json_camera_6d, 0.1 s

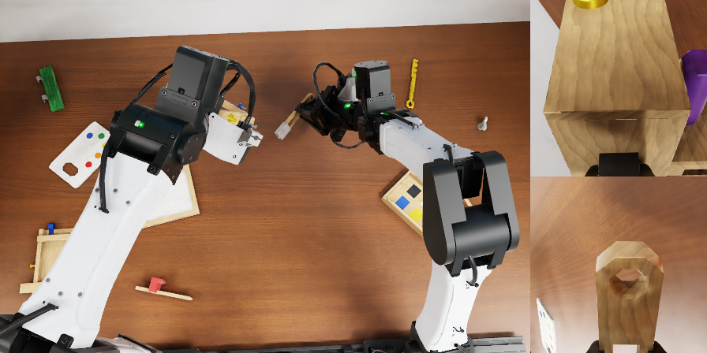R 79 -137 928, -71 -17 68, 49 58 65, 17. L -116 -104 705, -10 -29 95, -45 87 22, 14. Camera 896, 0 -37 -93
{"right": {"position": [0.079, -0.137, 0.928], "rotation": [0.505, -0.799, 0.327, 0.491, 0.577, 0.652], "gripper": 0.017}, "left": {"position": [-0.116, -0.104, 0.705], "rotation": [0.887, 0.406, 0.218, -0.450, 0.865, 0.220], "gripper": 0.014}}

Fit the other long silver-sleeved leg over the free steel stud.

{"right": {"position": [0.056, -0.122, 0.888], "rotation": [0.344, -0.923, 0.173, 0.503, 0.337, 0.796], "gripper": 0.000}, "left": {"position": [-0.116, -0.104, 0.705], "rotation": [0.887, 0.406, 0.220, -0.450, 0.865, 0.220], "gripper": 0.000}}
